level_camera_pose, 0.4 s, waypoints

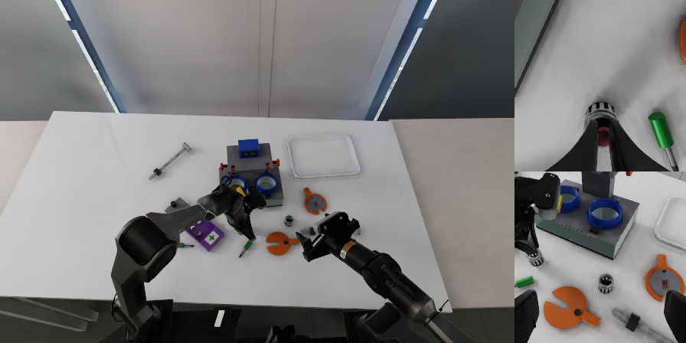R 162 764 322, -44 58 69, 84 -1 54, 93. L -38 913 392, 14 99 10, 55 1 -84, 11. Camera 960, 1 84 55, 100 -1 0
R541691330456558569584499554093 L491728348514599510555501416011

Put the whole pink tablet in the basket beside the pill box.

R541691330457558569584499554094 L491728348514599510555501416022
